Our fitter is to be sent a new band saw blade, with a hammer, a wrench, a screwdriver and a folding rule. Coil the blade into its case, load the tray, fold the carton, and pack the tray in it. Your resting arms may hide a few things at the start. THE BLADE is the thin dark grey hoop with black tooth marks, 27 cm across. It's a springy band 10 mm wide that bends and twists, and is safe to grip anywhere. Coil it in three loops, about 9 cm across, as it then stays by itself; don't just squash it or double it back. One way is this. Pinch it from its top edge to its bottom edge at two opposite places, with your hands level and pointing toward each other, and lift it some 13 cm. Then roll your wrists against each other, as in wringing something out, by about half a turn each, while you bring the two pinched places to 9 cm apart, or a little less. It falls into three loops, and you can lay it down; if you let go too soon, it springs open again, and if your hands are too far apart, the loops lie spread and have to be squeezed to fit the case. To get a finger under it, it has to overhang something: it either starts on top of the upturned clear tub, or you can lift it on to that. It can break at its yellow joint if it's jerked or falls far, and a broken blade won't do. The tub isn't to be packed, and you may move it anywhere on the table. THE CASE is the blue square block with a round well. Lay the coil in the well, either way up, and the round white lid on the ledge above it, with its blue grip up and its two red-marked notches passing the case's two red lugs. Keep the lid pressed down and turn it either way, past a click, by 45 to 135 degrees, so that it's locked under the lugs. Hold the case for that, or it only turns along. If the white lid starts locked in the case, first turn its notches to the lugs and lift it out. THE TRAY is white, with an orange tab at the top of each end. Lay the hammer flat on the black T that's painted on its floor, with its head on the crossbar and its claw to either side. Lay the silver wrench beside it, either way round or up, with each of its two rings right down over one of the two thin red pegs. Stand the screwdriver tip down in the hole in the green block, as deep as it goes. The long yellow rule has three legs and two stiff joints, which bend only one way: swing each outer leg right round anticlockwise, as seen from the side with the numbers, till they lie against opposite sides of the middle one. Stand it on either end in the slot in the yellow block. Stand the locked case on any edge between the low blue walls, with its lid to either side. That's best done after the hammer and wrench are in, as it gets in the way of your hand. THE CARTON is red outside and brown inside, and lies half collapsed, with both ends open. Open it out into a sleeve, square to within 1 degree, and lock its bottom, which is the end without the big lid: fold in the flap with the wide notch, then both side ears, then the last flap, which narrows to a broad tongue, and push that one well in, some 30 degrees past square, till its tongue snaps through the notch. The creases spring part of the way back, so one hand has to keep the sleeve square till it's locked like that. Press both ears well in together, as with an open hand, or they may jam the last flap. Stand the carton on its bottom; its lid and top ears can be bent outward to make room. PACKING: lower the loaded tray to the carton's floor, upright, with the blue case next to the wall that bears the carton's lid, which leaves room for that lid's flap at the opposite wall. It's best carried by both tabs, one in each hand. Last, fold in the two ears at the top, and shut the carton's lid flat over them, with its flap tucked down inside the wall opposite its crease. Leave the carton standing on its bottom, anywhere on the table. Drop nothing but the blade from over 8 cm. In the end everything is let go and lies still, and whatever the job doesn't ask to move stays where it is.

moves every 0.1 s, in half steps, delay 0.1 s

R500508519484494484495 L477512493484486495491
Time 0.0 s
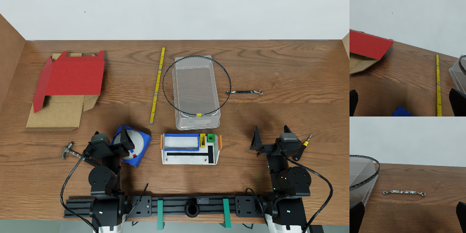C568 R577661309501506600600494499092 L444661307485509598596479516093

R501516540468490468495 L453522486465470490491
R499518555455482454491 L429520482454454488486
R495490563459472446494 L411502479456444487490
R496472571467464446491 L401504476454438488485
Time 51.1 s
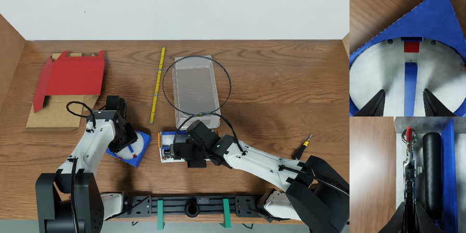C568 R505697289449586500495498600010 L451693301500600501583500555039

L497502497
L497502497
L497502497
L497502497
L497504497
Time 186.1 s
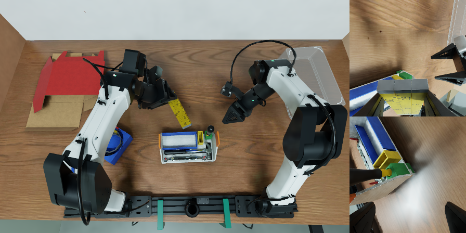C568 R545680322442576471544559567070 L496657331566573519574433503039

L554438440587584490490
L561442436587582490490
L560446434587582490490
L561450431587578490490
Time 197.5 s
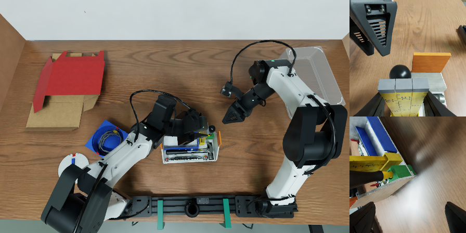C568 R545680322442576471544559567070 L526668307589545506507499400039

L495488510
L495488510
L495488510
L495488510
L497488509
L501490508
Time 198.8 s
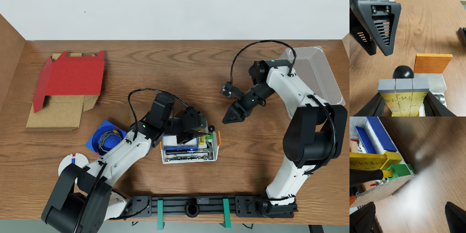C568 R545680322442576471544559567070 L525668308590544506508497400038

L501496502
L501496502
L501496502
L501496502
L501496502
L501496502
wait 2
L501504502
L500510500
L500512500
L498516501
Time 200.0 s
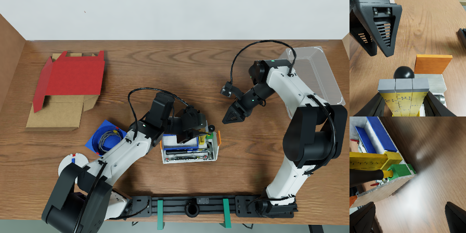C568 R545680322442576471544559567070 L525667309590543506508497400038

L497522497
L497524497
L494522494
L493522492
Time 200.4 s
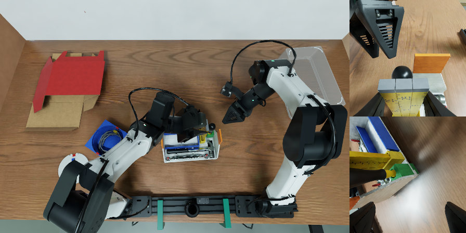C568 R545680322442576471544559567070 L525667310590542506507499400038

L493522492499500503518
L493522492499500503518
L492522490499500503516
L494524487496500506500
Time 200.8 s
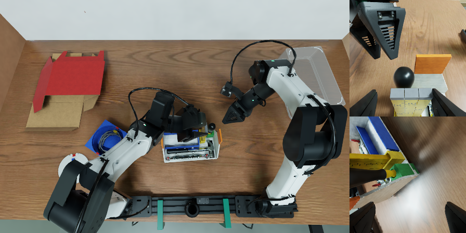C568 R545680322442576471544559567070 L525667310591542507507499400055

L494526487496500506500
L494524487
L494524487
L494524487
L494524487
L494524487
L494524487
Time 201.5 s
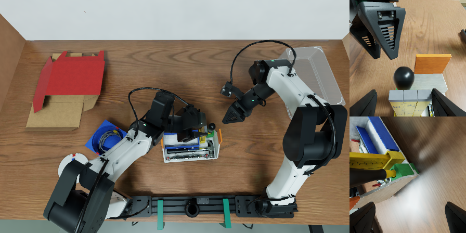C568 R545680322442576471544559567070 L525667310591542506507499400055

L494522489
L496516493
L496512495
L496512495
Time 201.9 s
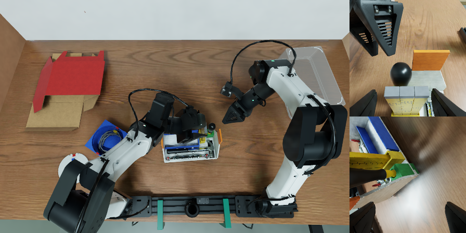C568 R545680322442576471544559567070 L525668309590543506507499400055

L496512495
L498512494
L498512494
L498512494
L499512496
L499512496
L499508496
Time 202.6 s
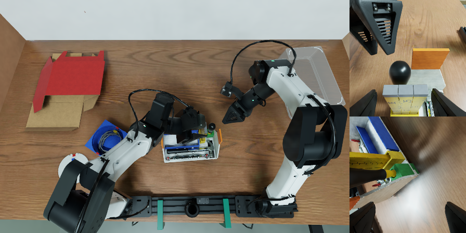C568 R545680322442576471544559567070 L525669309590543506507498400055

L499508496
L499508496
L499508496
L499508498
L499506498
hold
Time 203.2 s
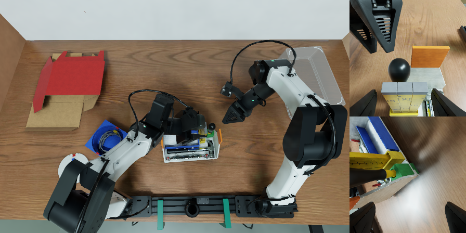C568 R545680322442576471544559567070 L524670309590543506507498400055

hold
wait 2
L483482499
L465462497
L449438500506498498500
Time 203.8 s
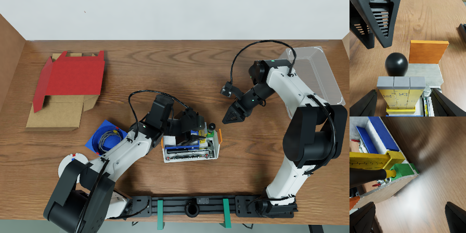C568 R545680322442576471544559567070 L523672307588546505508494401055

L446410507513498494500
L425410510513484500500
L404418511511470507500
R484482514501504496488 L382432512505456515496
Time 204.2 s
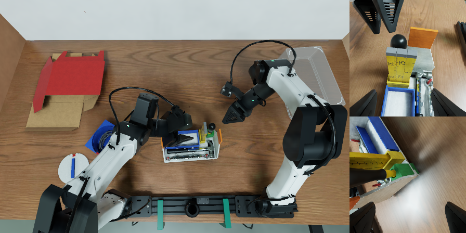C568 R545680322442576471544559567070 L510665306586551509517489402055

R465464528500510494488 L368446516504446524500
R434438549501518489474 L360458517501442529495
R417422561498524488480 L356466516500442532500
R396436549492530490481 L352480511496446531500
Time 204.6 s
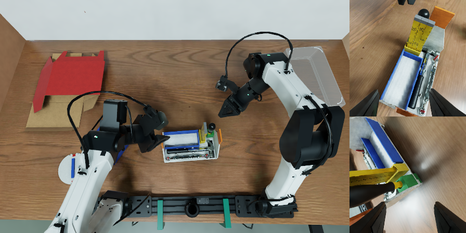C568 R538672326444579474548556567044 L488661304572563528546485413050

R382462533487534492490 L350490505494450532500
R369484512482536496488 L350498499491454530494
R358492505483538499492 L351500495491458530494
R356492499482540502489 L349504491489458531495
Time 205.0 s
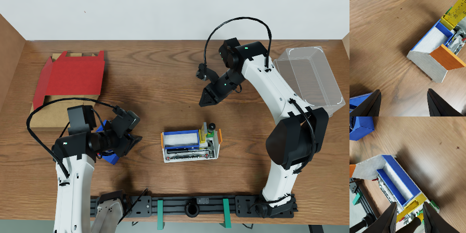C568 R519665331444581480557554561025 L464662302552576539573484434046

R355492495478540503492 L350508486485460532500
R355490495478540503490 L351516478478460530500
R356492497478540503493 L353522471473458528500
R359498488478538503489 L358534459466456526500
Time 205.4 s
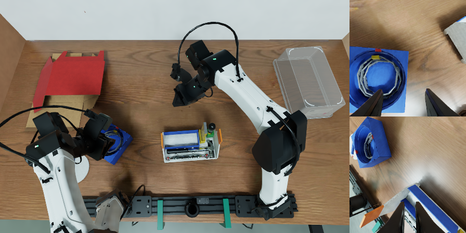C568 R494664329440579485564558550010 L440667298531587539590487457043

R364504484476538504493 L363540449461454523500
R374516468472538505500 L365546442456450521500
R380524456471540508500 L362548438454448520500
R391536437465538509500 L361548437452444520500
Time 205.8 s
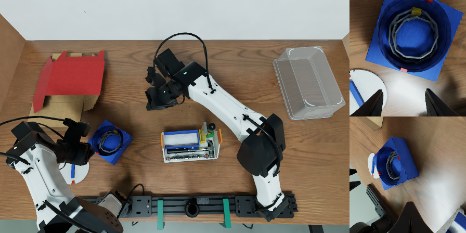C568 R470663325433573488565566537000 L420676290516596524598487484043

R403556418458536508500 L360548433452442520500
R434562429463532504500 L394550449464456518500
R459562446471526501500 L425552466475468515500
R486564469480520498500 L460530482487482511500
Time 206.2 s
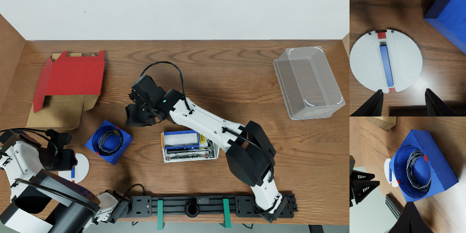C568 R452672312426566486563575519000 L402686281506600504599494509043

R497564484489516497500 L482516485491488505500
R504546494494512496500 L492504488494490502500
R507528502497508497500 L491502492496492501500
R501512504 L494502494498492501500
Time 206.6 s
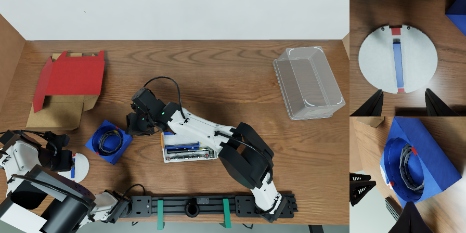C568 R451680309425565487564576510000 L399689280503600500599497513043

R501508504 L494502496498492501500
R501508504 L494500496499492503500
R501508504 L494500496498492501500
R501508504 L494500496498494501500
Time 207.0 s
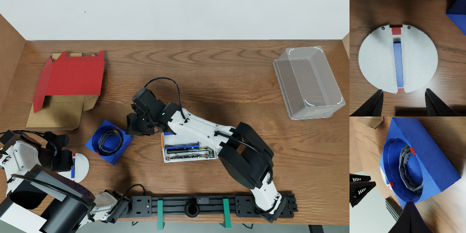C568 R451680309425565487564576509000 L399689280503600500599497514043

R501508504 L494500496500494500500
R501508502 L494500496501494502500
R501508502 L494500496498494501500
R503508501 L494500496498494501500
R501506502 L492500496499494503500
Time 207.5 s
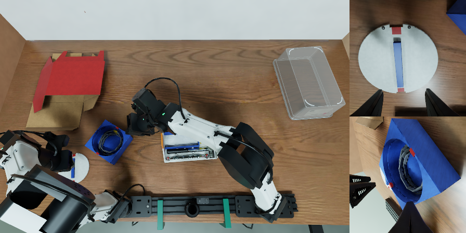C568 R451681309425565488564576509000 L399689280503600500599497514043

R501506502 L492500496499494503500
R501506502 L494500496499494503500
R501504502 L494500496500494500500
R501504502 L495500497500494500500
R501506502 L495500497
R501504502 L494500496
R501504502 L492500496499494503500
R501506502 L494500496499494503500
R501504502 L494500496
R501504502 L495500497
R501504502 L495500497
R501504502 L495500497
R501504502 L495500497
R501504502 L495500497
R500504500 L495500497
L497500497
hold
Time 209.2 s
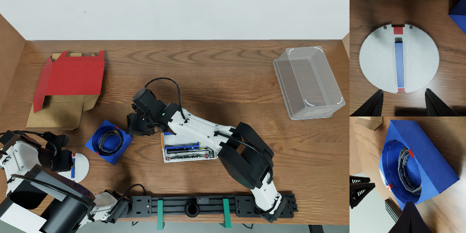C568 R451681309425565488564576509000 L399689280502600500599498515043

hold
L492520501
L489538504
L494546500
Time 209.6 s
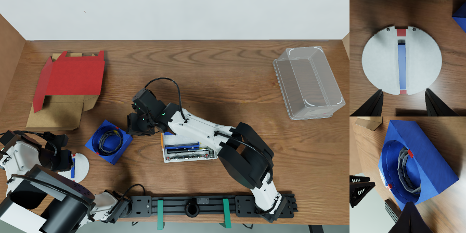C568 R452681309425565488564576509000 L398691280501600501599499516043

L501544496
L499534496
L499528498
L499522498
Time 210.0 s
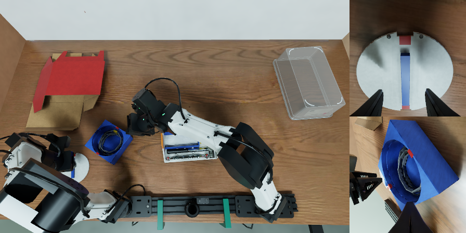C568 R451681309425565488564576509000 L397697281501600501599499516043

L501520497
L501520497
L503522497
L501522497
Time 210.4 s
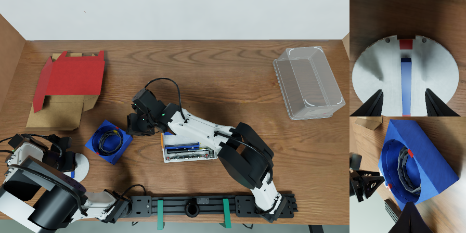C568 R451681309425565488564576509000 L397700281501600501599499516043

L501518497
L501512497
L503508497
L501506497
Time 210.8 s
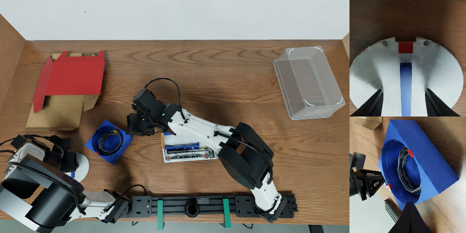C568 R451681309425565488564576509000 L397702281501600501599498516043

L501504497
L499504498
L501504497
L499504498
L499504498
L499504498
L499504498
L499504498
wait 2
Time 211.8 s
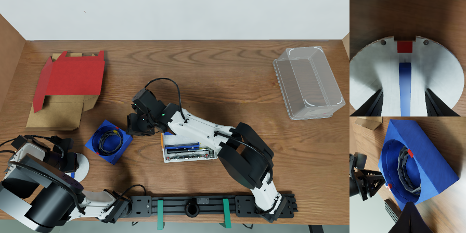C568 R451681309425565488564576509000 L397703280502600500599498517043

hold
hold
L500500500500500500460
L498500501500500500460
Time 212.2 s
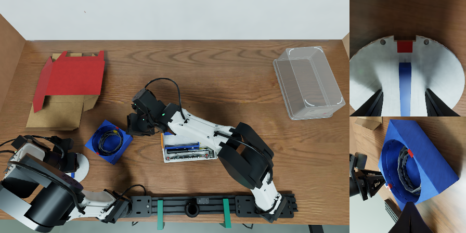C568 R451681309425565488564576509000 L397703280502600500599498517030

L500500500500500500482
L500498500500500500492
L500500500500500500492
L498500501500500500492
L500474500
L500450500
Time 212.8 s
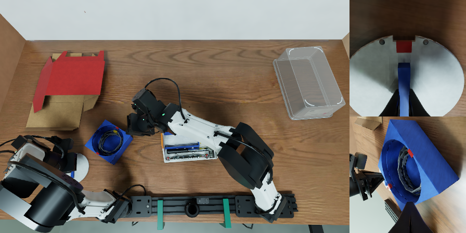C568 R451681309425565488564576509000 L397703280503600500599498517009

L498426507503502503492
L487408519508506510492
L508406542510522518492
L536416558510538518492
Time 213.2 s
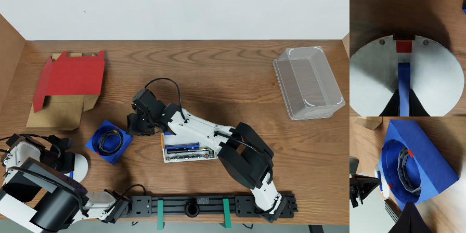C568 R451681309425565488564576509000 L399695279505600497599495516009

L569424576508558518492
L585430584508570518492
L592432587509574520492
L596434586508574518492
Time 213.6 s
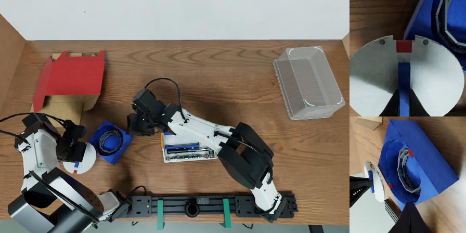C568 R451681309425565488564576509000 L412686290498600499599501486009

L585448577509560516492
L571462569509546514491
L556480553508530512491
L547492546509520508491
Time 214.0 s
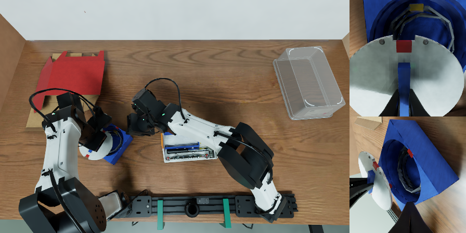C568 R451681309425565488564576509000 L427681300493600502589507454009

L526508534508510506491
L515524518505504503491
L507522502
L509514495
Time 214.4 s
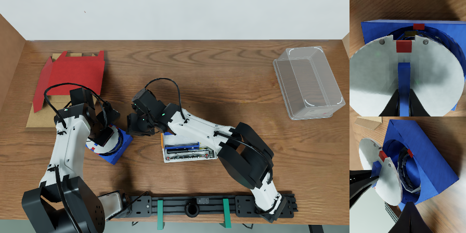C568 R451681309425565488564576509000 L430683306491599507585511449009

L508502499
L507500502
L509500501
L509500501
L509500501
L509500501
L509500501
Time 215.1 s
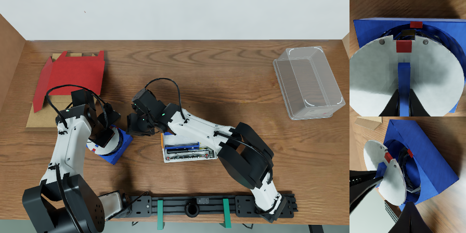C568 R451681309425565488564576509000 L430684305491599506585511449009

L506500500
hold
hold
hold
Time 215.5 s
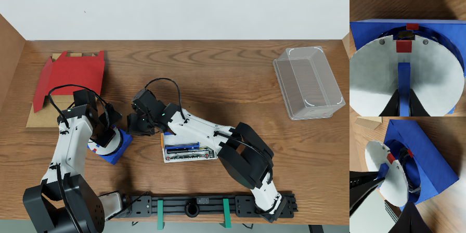C568 R451681309425565488564576509000 L431684305491599506585511448009

hold
L503504501501498502491
L505510503
L504510501
L502512499
L502514499
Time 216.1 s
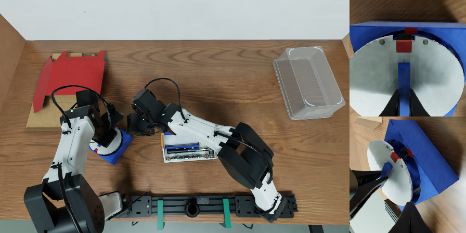C568 R451681309425565488564576509000 L432686306490599506585512449009

L501516497
L501518497
L501512497
L501508497
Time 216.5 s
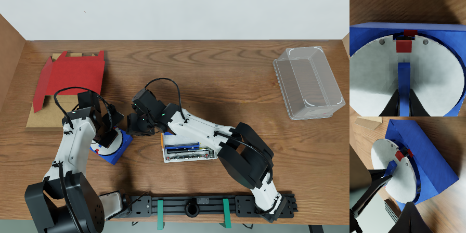C568 R451681309425565488564576509000 L432688306490599507585512449009

L499504498
hold
hold
hold
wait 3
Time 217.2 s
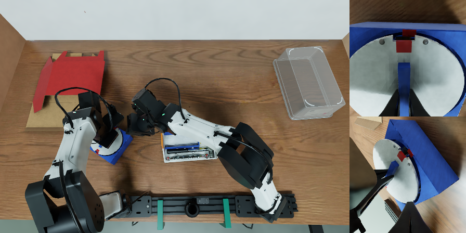C568 R451681309425565488564576509000 L432688306490599506585512449009

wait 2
L503502497
L507502496
L509502495
L511500496
L509498497
